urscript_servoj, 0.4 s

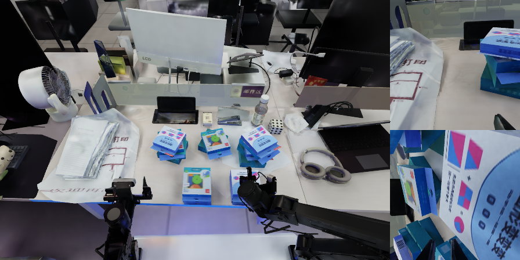R joints 60 64 35 -18 38 125, 242 -112 130, 79 13 -60, -59 -7 -80, 14. L joints 4 1 1 -6 0 5, 244 313 142, 99 5 -15, 4 -100 -7, 88. Camera -99 62 858, 63 1 -77, -1 -100 -2
servoj([1.0400, 1.1148, 0.6038, -0.3065, 0.6703, 2.1864]) # right
rq_move(214) # right
servoj([0.0639, 0.0236, 0.0102, -0.1005, 0.0028, 0.0804]) # left
rq_move(0) # left

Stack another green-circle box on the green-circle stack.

servoj([0.9041, 1.3737, 0.8579, -0.3659, 0.5094, 2.0881]) # right
rq_move(212) # right
